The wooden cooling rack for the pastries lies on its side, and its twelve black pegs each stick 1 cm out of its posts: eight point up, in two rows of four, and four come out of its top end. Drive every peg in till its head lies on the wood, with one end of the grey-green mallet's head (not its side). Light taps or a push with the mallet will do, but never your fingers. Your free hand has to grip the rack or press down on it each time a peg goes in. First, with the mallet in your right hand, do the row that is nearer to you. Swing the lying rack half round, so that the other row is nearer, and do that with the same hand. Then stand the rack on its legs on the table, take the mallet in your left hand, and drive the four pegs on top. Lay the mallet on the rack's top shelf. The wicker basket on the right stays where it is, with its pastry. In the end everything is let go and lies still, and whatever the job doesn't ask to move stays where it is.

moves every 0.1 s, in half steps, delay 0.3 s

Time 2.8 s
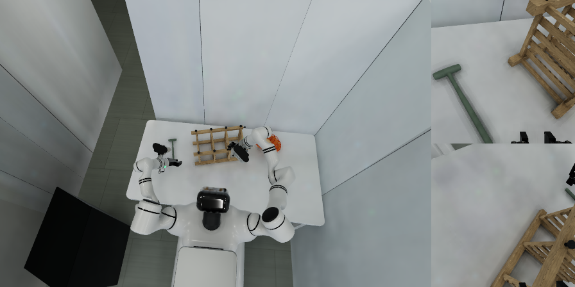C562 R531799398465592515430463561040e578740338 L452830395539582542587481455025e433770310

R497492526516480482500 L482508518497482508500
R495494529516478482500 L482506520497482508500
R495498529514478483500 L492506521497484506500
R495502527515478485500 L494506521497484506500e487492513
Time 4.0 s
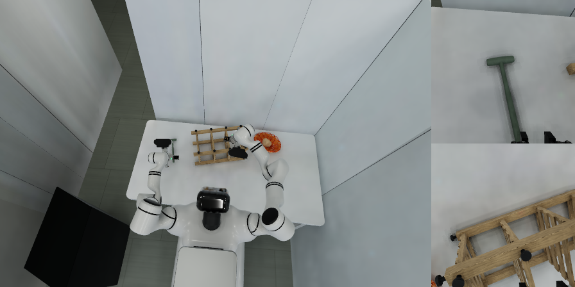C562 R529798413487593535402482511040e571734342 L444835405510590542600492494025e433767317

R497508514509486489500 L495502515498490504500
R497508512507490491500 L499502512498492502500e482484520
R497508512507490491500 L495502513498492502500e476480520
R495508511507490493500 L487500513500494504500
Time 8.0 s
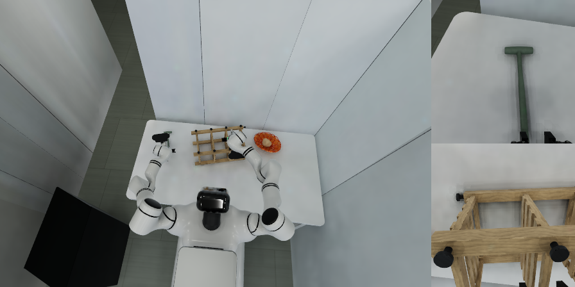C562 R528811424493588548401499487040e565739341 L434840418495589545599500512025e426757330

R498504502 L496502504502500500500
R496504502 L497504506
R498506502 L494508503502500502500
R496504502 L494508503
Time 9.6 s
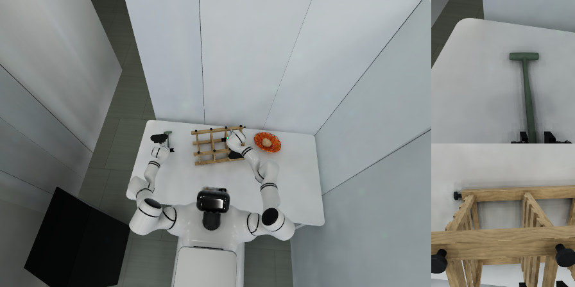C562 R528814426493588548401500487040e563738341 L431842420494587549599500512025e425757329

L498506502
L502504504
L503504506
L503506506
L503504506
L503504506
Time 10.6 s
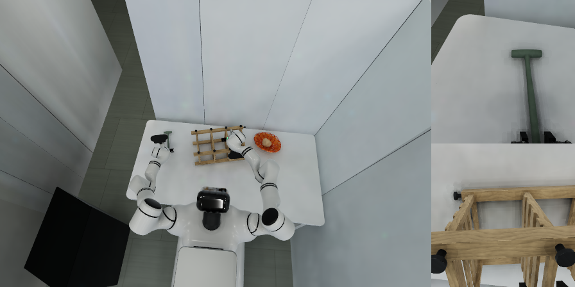C562 R528814426493588548401499487040e563738341 L430845421494587548599500512025e427757331

L503504506
L503504506
L503504506
L503504506
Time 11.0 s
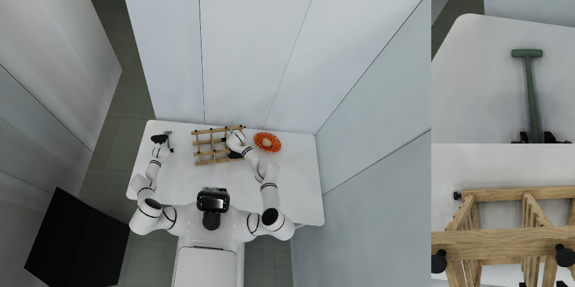C562 R528814426493588548401499487040e563738341 L430846422494587548599500512025e427756331

L502504502
L500500500
hold
hold
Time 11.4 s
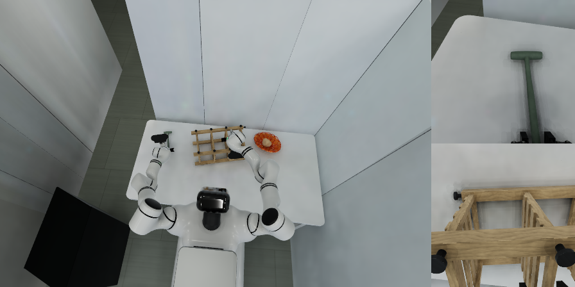C562 R528814426493588548401499487040e563738341 L431846423494587549599500512025e428756332

hold
R500500500502500498461 L500502500500500500476
R500500500502500498461 L500502500500500500476
R502500498500500500474 L500500502500500500487
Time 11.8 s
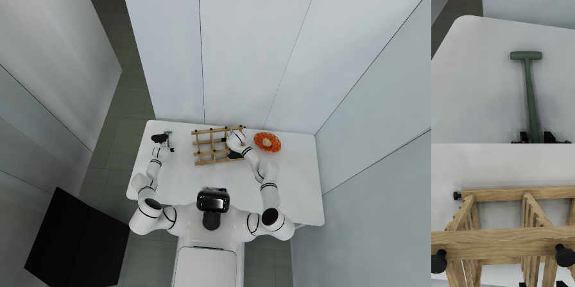C562 R528814426493588548401499487040e563738341 L431846423494587549599500512025e428756333

R502500498500500500493 L502500502500500500490
R502500500500500500492 L500500502502500500490
R502500500500500500492 L500500500502500500490
hold
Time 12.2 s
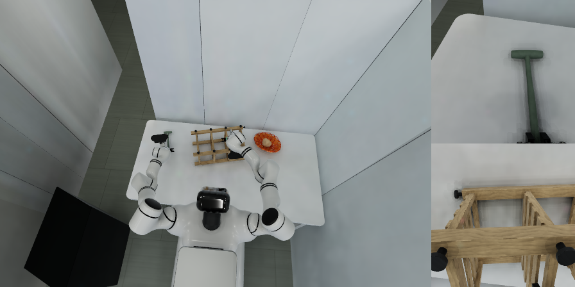C562 R527814426493587548401500487009e563739341 L430846423494587548599500512012e428755333

hold
hold
L500492500
L500482500
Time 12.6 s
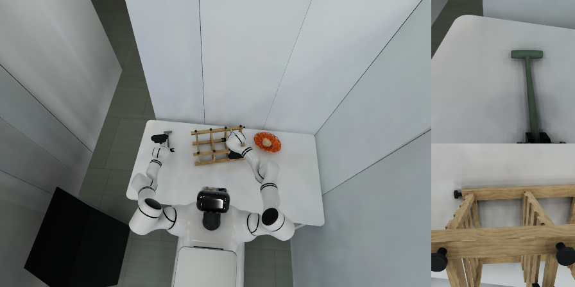C562 R527814426493587548401500486009e563739341 L431846423494587549599500512011e428756332

L501470490
L500464478
L498470476
L494476480
L495486490
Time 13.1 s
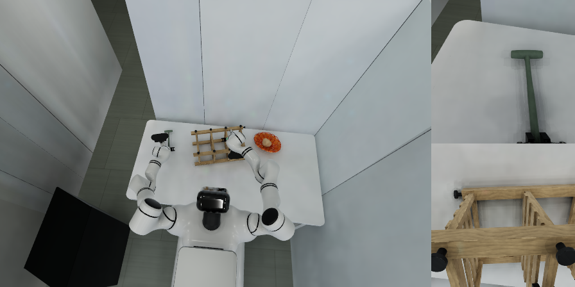C562 R527814426493587548401500486009e563739341 L432841422495587549599499512012e426756330

L496496496
L496500498
hold
hold
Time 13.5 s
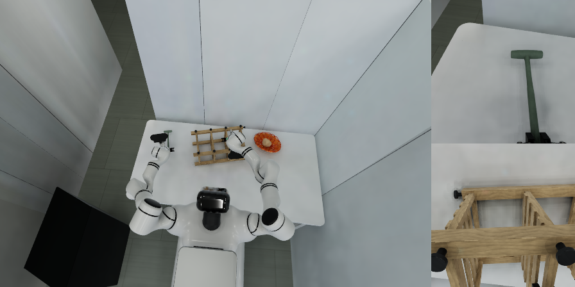C562 R527814426493587548401500486009e563739341 L432837419495587549599499512012e423758327

L501484488500500498490
L504468478500502496490
L504446457497504486490
L504428441496504476490
L507426433495504468490
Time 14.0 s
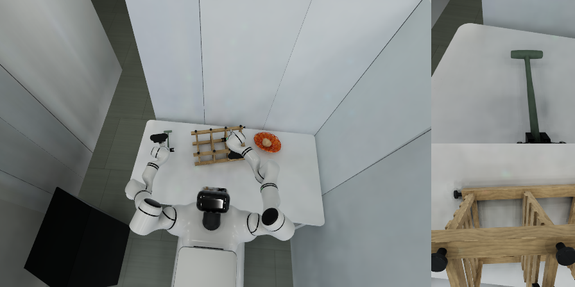C562 R527814426493587548401500486009e563739341 L433835417496587549599499511012e421758325

L517432428493506465490
L529434429492508463490
L537436430494510462490
L543442427494508462490e483504453
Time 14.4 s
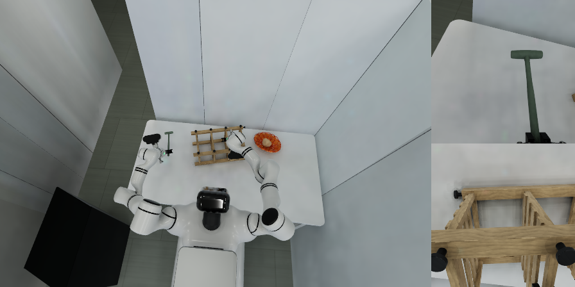C562 R527814426493587548401500486009e563739341 L437820406515587547598480507012e411757317

L545444427494508462490e492510455
L553448426494508462490
L557448426494508460490
L557448426494510460490
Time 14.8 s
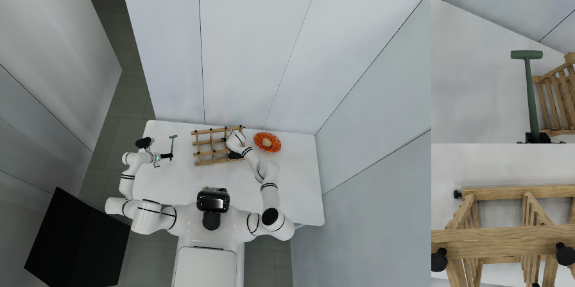C562 R527814426493587548401500486009e563739341 L445807392541581542589454502012e405756308

L557446428494510460490
L557446430494508462490
L559446430494508460490
L548456441494508464490
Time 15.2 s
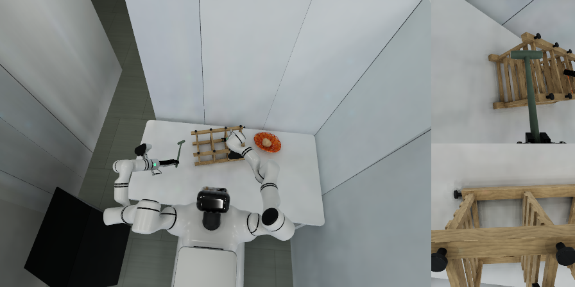C562 R527814426493587548401500486009e563739341 L457796377565568535573431499012e405758299

L539464452495506470490
L520480476496502484490
L505494491
hold
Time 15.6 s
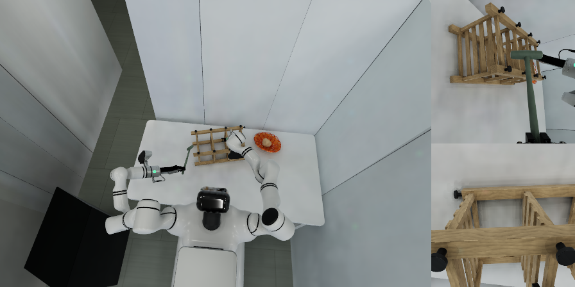C562 R527814426493587548401500486009e563739341 L468786364582550528553415498012e407761292

hold
R498496498
R495490494
R486490481500504500492
R475490470
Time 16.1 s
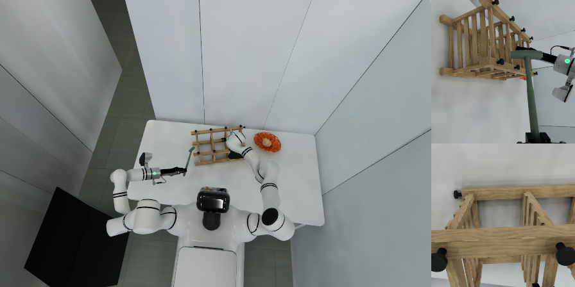C562 R527814426493587548401500486009e563739341 L469784362584547527549413499012e408761290

R461494456502504500492
R459496446502506502492
R456498444502506502492
R459498446500506500492
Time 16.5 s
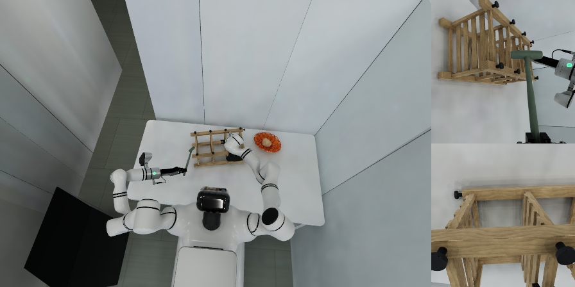C562 R526812420496588548400501490009e564741340 L469784362584547527549413499012e408761290

R456498444500506500492e486504497
R452496444502506502492e486502499
R453494446502504502492
R457494448502504502492
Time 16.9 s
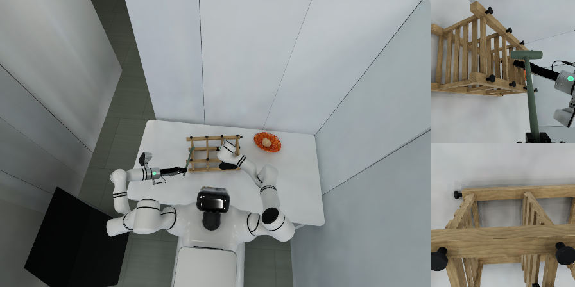C562 R519813408499588547400501497009e562745338 L469784362584547527549413499012e408761290

R469496467
R471498473502502500492e487488507
R475496472e485482512
R467494471502500502492
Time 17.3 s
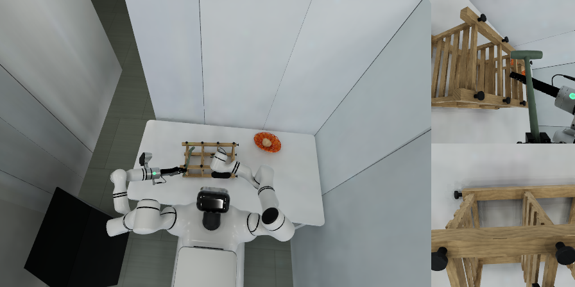C562 R512813397501588548400500501009e559746337 L469784362584547527549413499012e408761290

R476496480
R480498484
R481496486502500502492e489484509
R483498488e489478513
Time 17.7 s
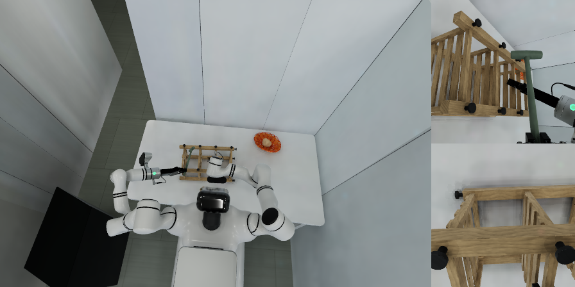C562 R508813391503588548400501505009e557744338 L469784362584547527549413499012e408761290

R483494494502500502492
R485496495
R485496491
R487496495e493482509
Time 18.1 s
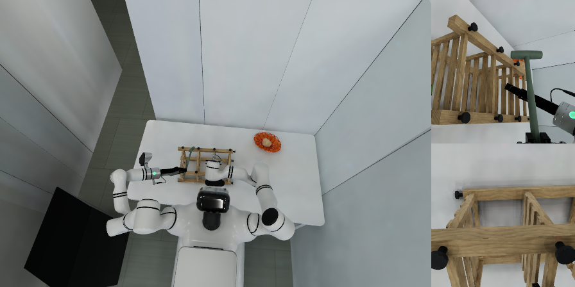C562 R506813388503588548400501506009e555743339 L469784362584547527549413499012e408761290

R488500497e493478511
R488500499
R490500499
R490500499
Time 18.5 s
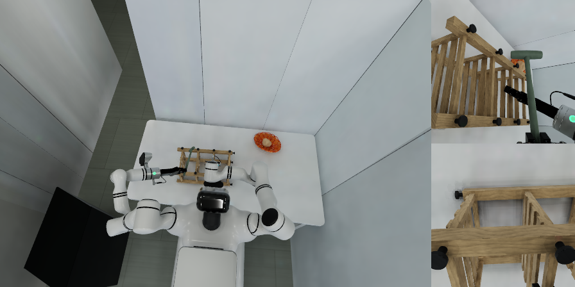C562 R505813387504588548400500507009e555742339 L469784362584547527549413499012e408761290

R490500499
R490500499
R490498499
R490498499
R492500499
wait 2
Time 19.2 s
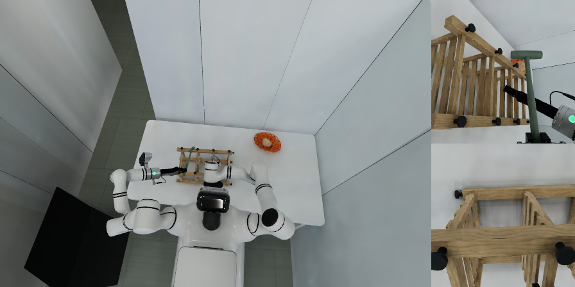C562 R505814387503587549400500506009e554740340 L469784362584547527549413499012e408761290

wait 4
R500498500500502500534 L502498500500502496490
R500498500500502500534 L504498500499502492490
R502492500498500498528 L508500499499502488490
R506484499498500498509e501476512 L510498499498504484490
R506476501e502470516 L512498499498504484490
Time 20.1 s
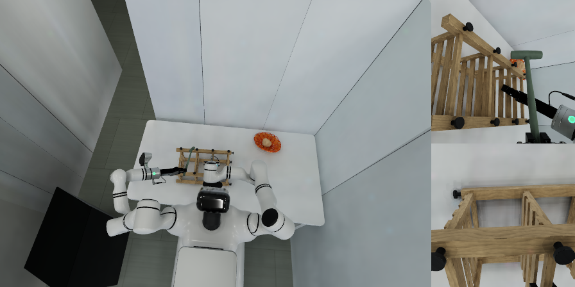C562 R503813387503587549400500506024e554740340 L469784362585545527547412499012e409762290

R506472503 L514496499498504484490
R504472502501502508500 L516498496498504484490
R502472500500500518500 L516498496498504484490
R508472503497500528500 L518498496496504484490
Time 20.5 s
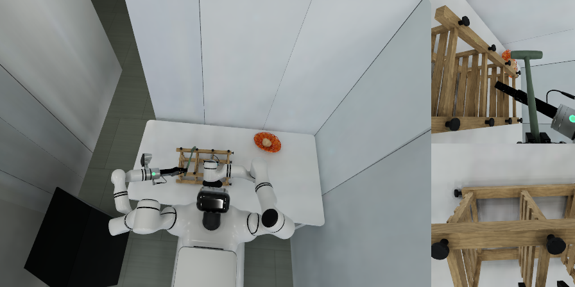C562 R503810386502588548400500505042e555737342 L471784362590537525538408499012e410763291

R508472503498500536500 L518496498496504484490
R514474503498500536500 L520496498498504484490
R516476500498498536500 L520498496498504484490
R516476500496498539500 L522498496498506482490
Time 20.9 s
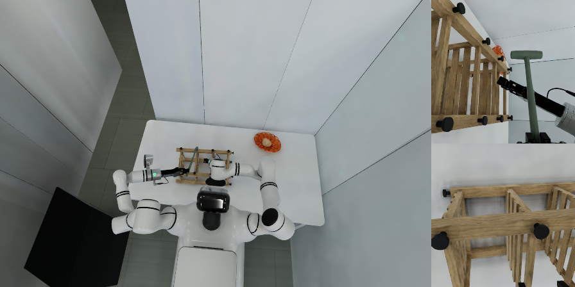C562 R501804386487587548401483504042e565737342 L474784361594527523528404500012e413764293

R518478498496500539500 L522496496498504482490
R518478498496500537500 L522496498498504484490
R520478494496500537500 L520496496498504484490
R520478494496500539500 L520496498498504484490
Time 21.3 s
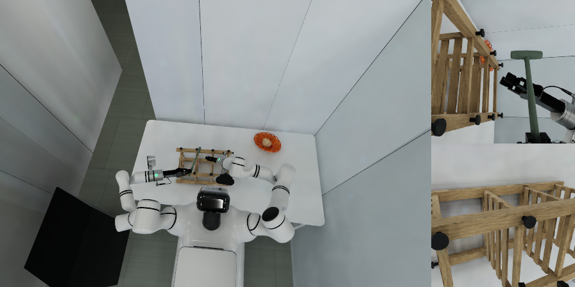C562 R502798386461580546410456501042e584740335 L477783361597517520517401500012e415766295

R519480492496498539500 L520496496498504484490
R522480494496500539500 L522496498498506484490
R522478496494502539500 L522496498498506484490
R518478496494500537500 L520496498499504486490
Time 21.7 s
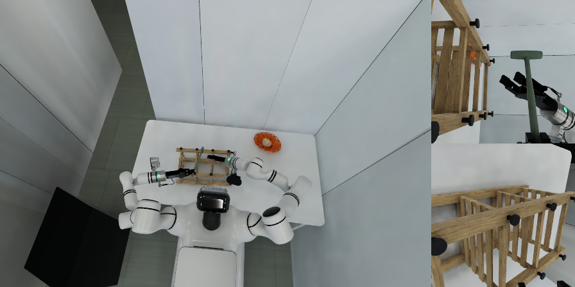C562 R503792384439567543426433499042e599744322 L481783360598506518506400501012e418767298

R514480497493500535500 L518496498499502490490
R510488497492502525500 L514498499499502494490
R498488498492502525500 L512498499
R490486497495498527500 L512498499500502496490
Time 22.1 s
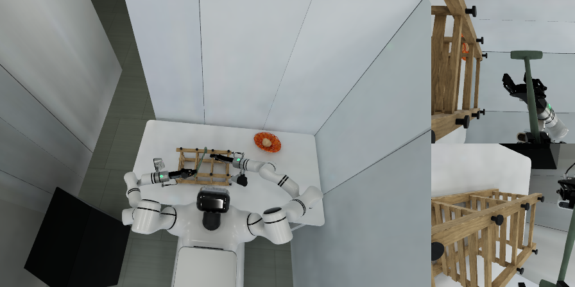C562 R506787383423549540445416497042e606745311 L485783360599497515497400502012e420767302

R487486495493498529500 L514498501
R484490498494498525500 L512498501
R484496500496498522500 L510498501e494498497
R484496500496498520500 L510500501e491498495
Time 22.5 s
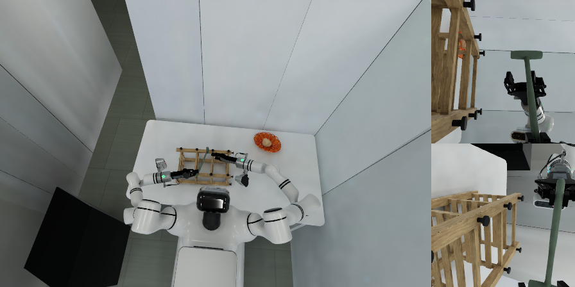C562 R506784383415536539461408499042e604751305 L487783360599494514494400503012e422768302

R486496499496498519500 L504500504
R488496499497498514500 L504500502
R490496499497498512500 L504500500
R490496499499498514500 L506500499
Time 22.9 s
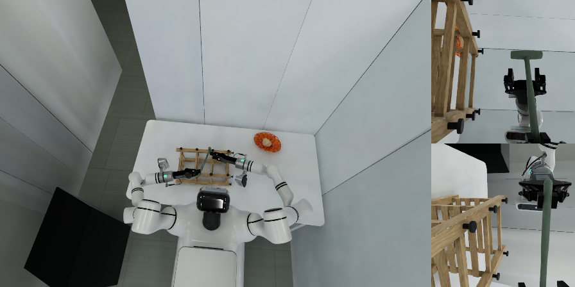C562 R503783384410524537474403500042e597758303 L489782360599494514493400503012e421768302

R488496501499498514500 L506500501
R486496499497498514500 L508500501
R488494501498498516500 L508500499
R492494499499498510500 L506500499
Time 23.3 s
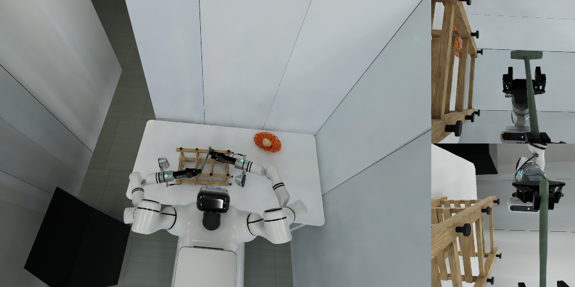C562 R502783385408516537483401501042e592761303 L490782360599494514493400502012e422768302

R490494499499498508500 L504502500e490496497
R490494501501498506500 L506502499e488496497
R488496501499498506500 L502500504
R488494501499498508500 L504500504
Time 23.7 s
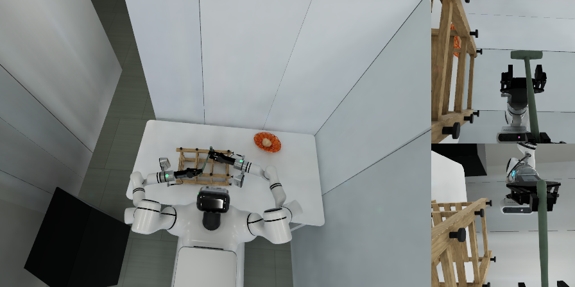C562 R500783385407510536490400502042e588764304 L492782360599494514493400502012e422768302

R492496499
R496494498
R500494498
R500496498
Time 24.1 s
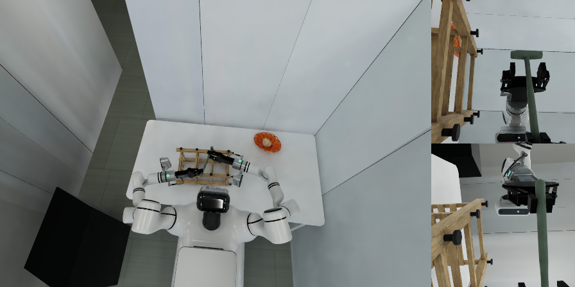C562 R498783386407506535494400502042e586764305 L492782361599494514493400503012e421768301

hold
hold
hold
hold
hold
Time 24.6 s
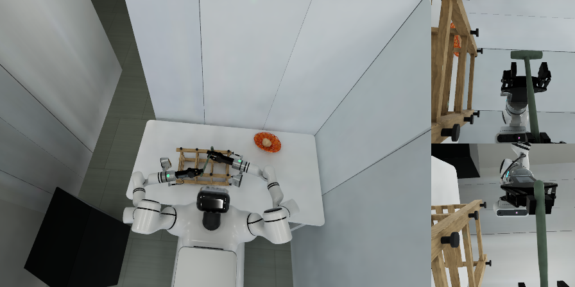C562 R498783385406506535495400502042e585764306 L493782361599494514493400503012e421768301

hold
R500500500500500500460
R502500500500500500460
R502500500500500500471
R500500500500500500489
R500500500500500500489
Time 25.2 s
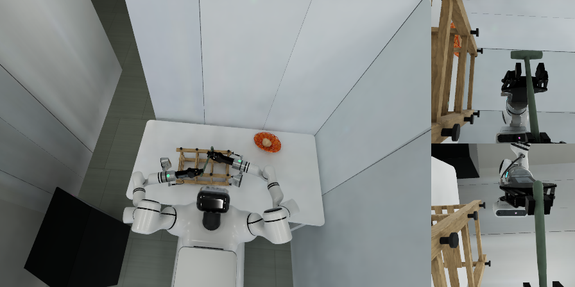C562 R498782385406505535495400502021e585764306 L493782361599494514493400503012e421768301

R500500500500500500489
L498500500500500500530
L498500500500500500530
L500500498500500500524
L500500498500500500506
hold
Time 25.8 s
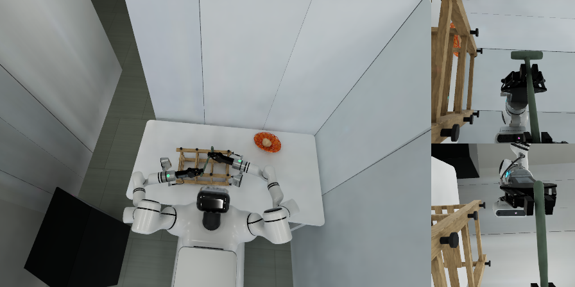C562 R498782385406505535495400502012e585764306 L493782361599494514493400503025e421768301

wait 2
R506500499 L494500499
R510500497 L490500499
R520500494 L490504505501500506500
R525500491 L495508511499500512500
